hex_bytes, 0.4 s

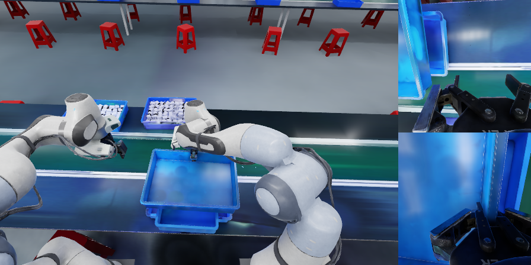R -14 858 587, -2 99 -12, 2 12 99, 10. L -380 755 521, 5 100 -1, -100 5 3, 87. Camera 1078, 1 74 67, 100 -2 0

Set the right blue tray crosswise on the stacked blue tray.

80180D878800800800FFF80080080080080080000C
